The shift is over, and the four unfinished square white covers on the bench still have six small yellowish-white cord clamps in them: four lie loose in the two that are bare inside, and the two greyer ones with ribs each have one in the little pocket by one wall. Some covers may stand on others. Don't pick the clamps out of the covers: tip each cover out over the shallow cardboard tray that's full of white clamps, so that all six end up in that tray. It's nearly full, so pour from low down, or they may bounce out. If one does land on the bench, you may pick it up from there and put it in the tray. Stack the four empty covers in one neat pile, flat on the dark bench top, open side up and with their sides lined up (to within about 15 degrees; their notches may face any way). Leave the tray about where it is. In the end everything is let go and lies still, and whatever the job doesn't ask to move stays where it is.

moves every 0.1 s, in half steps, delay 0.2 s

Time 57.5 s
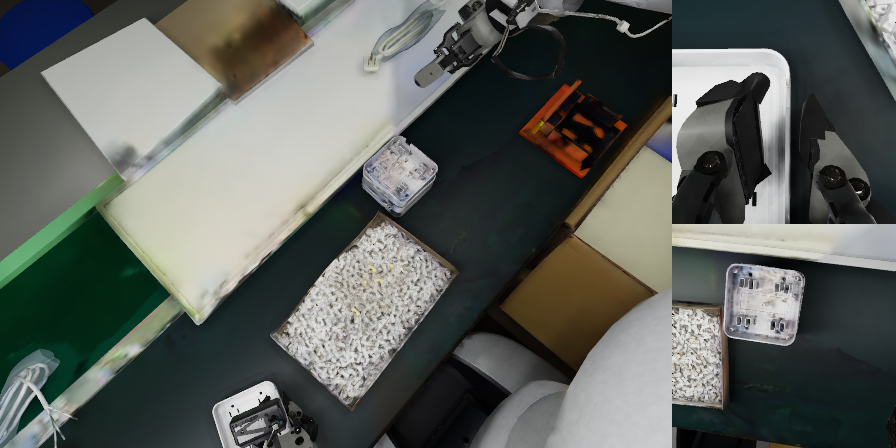C570 R537622353461588526562505578120e639584340 L477692243469561573592499539015e500605133

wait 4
L500500500500500500485
L500498500500500500485
L500498500500500500494
hold
L500472500
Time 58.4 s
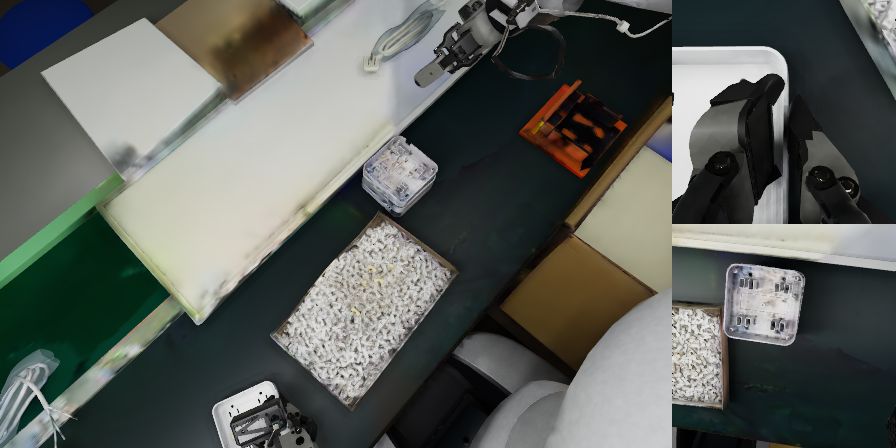C570 R537622353461588526562505578120e639584340 L478693243470561573592499539002e500604133

L500444500
L500426502
L500428502
L500456502
L500484500
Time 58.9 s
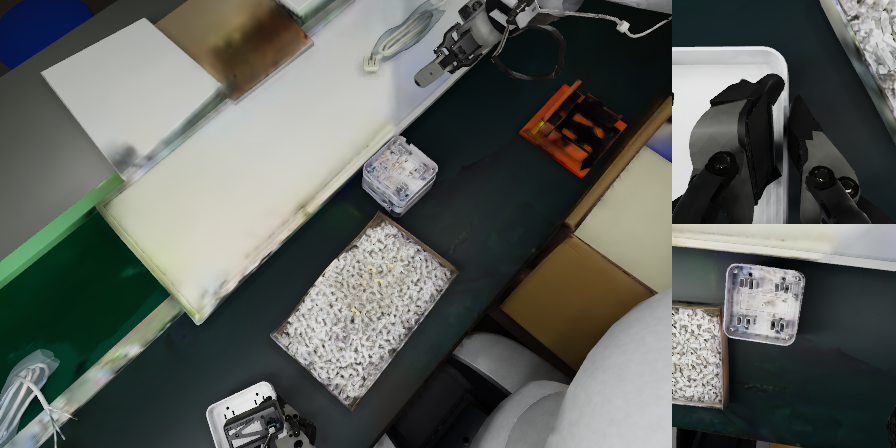C570 R537622353461588526562505578120e639584340 L478682243469562573592499540002e497598131

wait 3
L498498502
hold
hold
L513486525508500498499
L525474549516500497499
L524480539512500497499
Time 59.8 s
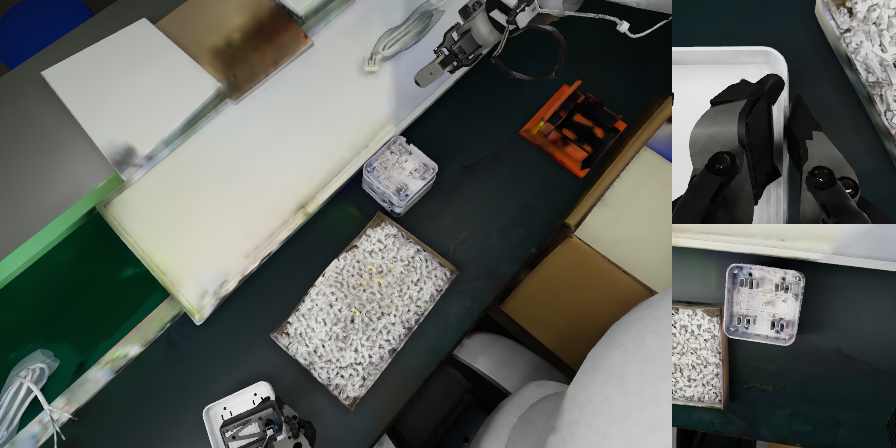C570 R537622353461588526562505578120e639584340 L478679244470561573592499539002e495596131

L526490541512502495499
L531492556516502495499
L537492566518502495499
L526496543512500497499
L529470552516500495499
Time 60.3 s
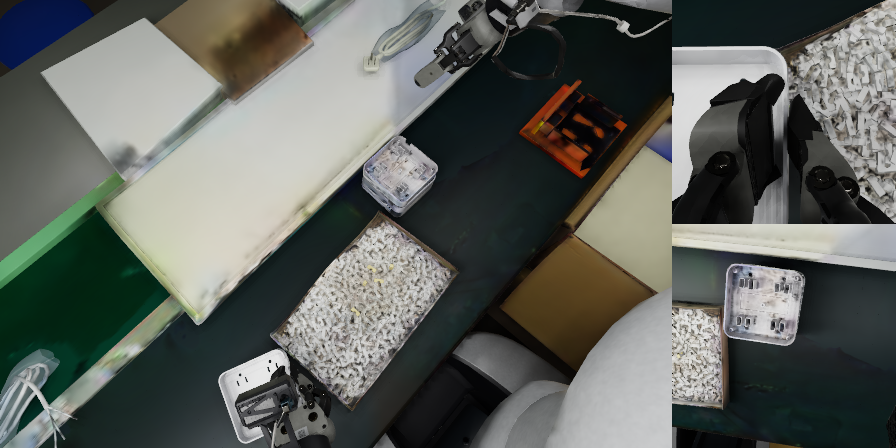C570 R537622353461588526562505578120e639584340 L485674257472552581592491538002e500604134

L540446572524502493499
L546432583528502492499
L544438576525502491499
L528464544527484453499
L513488517529468413499e586532503
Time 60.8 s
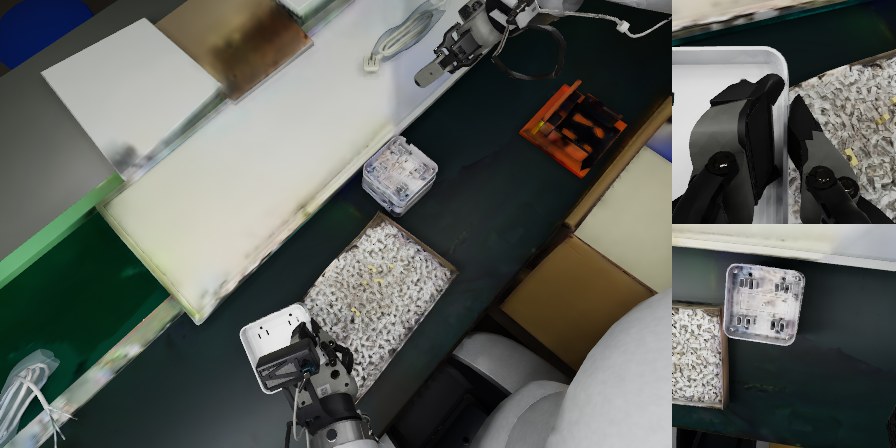C570 R537622353461588526562505578120e639584340 L493664273475538589591479535002e507615139

L498502498527460399499e606528500
L494502496528460397499
L496504496528460397499
L496504498528460397499
L498504498528460397499
